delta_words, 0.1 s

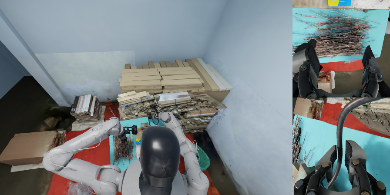R 38 1037 673, -70 59 40, 71 53 47, 15. L -145 923 373, 26 97 4, 15 0 -99, 76. Camera 1128, 1 74 67, 100 -2 0

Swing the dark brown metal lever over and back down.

R right 2 down 32 near 15 tipnear 10 tipright 2 close 15 L right 0 tipaway 0 open 1
